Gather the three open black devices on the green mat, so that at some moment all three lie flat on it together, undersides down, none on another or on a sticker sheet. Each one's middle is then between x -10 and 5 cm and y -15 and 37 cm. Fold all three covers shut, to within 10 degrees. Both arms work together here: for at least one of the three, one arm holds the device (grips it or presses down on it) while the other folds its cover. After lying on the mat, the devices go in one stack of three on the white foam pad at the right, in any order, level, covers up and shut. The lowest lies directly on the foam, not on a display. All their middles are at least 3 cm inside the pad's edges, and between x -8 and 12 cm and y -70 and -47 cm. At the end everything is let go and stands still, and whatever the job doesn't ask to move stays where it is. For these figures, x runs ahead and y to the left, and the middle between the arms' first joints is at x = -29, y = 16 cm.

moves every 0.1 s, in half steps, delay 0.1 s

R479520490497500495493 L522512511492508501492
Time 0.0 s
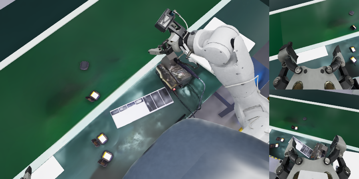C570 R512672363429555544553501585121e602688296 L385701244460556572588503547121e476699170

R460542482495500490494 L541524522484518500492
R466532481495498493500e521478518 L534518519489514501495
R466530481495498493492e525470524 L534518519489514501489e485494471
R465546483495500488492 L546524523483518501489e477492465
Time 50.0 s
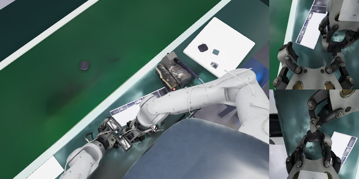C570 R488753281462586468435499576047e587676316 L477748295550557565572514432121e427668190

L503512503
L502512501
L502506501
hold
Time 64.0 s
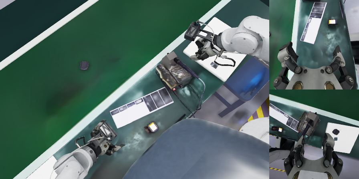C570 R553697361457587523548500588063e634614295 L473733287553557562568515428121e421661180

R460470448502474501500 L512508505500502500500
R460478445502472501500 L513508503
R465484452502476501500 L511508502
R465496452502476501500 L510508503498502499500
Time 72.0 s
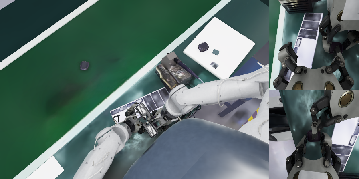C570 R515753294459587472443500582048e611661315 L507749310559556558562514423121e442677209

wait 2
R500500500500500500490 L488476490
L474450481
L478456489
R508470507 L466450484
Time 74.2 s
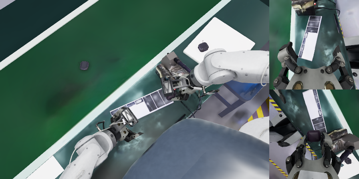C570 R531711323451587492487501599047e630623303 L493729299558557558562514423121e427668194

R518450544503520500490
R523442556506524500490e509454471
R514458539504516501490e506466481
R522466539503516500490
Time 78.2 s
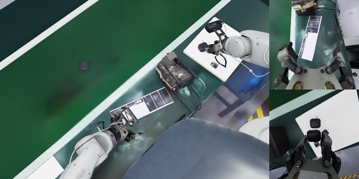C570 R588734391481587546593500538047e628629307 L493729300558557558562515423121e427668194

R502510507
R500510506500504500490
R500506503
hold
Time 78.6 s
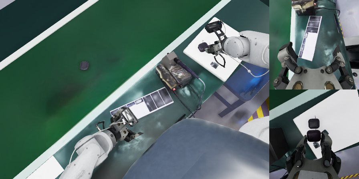C570 R588736391483587546593500536047e628631308 L493729300558557558562515423121e427668194

hold
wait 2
R490506523
R485510539
R481506534500498503490
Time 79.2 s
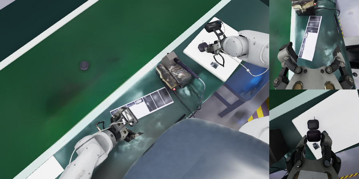C570 R588738395484587546594499535047e626633309 L493729300558557558562515423121e427668194

R484506528
R489510525
R486510522500498500490
R487508518
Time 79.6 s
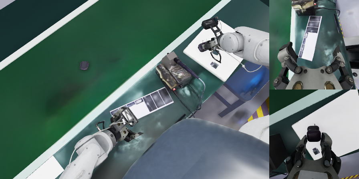C570 R586740399483587545593499536047e624638312 L493729300558557558562515423121e427668194

R490502515
R493504508
R495506506
R496510505
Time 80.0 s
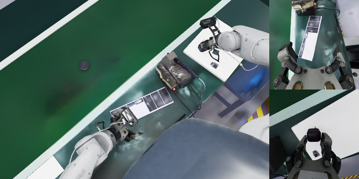C570 R585742401483587545593500536047e622641313 L493729300558557558562515423121e427668194

R496510505
R499510502
R498506499
hold
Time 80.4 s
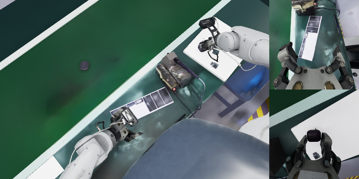C570 R584743402482587546593500536047e622642313 L493729300558557558562515423121e427668194

hold
hold
R500500500500498500517
R500500500500498500517
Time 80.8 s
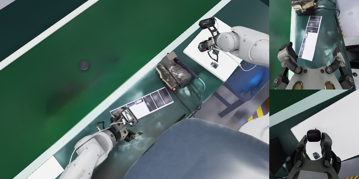C570 R584743401482587545593500537050e622642313 L493729300558557558562515423121e427668194

R500500500500500500512
hold
hold
hold
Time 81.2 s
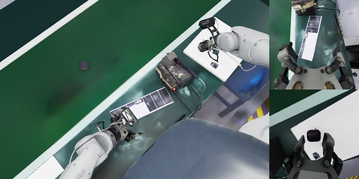C570 R584743402482587546593500537062e622641313 L493729300558557558562515423121e427668194

hold
R501472498
R500444497
R508414491
R514402478
R520406470
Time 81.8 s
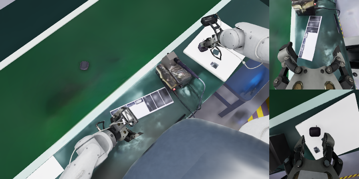C570 R585731397482588545593501537062e626633309 L493729300558557558562515423121e427668194

R520414467
R513448482
R507478498
R502494501
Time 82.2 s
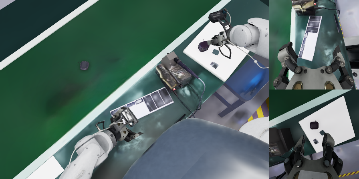C570 R588720393482587545593500537062e630624304 L493729300558557558562515423121e427668194

R500494500
R500494503
R500496503
hold
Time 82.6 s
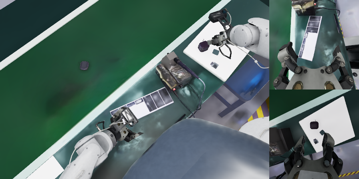C570 R587720393482587545593500537062e631624304 L493729300558557558562515423121e427668194

hold
hold
hold
hold
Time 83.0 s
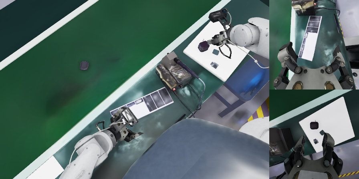C570 R587720393482587545593500537062e631624304 L493729300558557558562515423121e427668194

hold
hold
hold
hold
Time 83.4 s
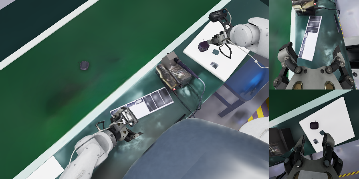C570 R587720393482587545593500537062e631624304 L493729300558557558562515423121e427668194

hold
hold
hold
hold
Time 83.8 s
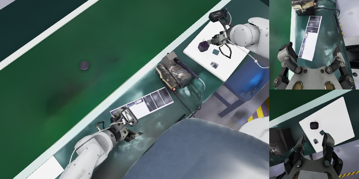C570 R587720393482587545593500537062e631624304 L493729300558557558562515423121e427668194

done
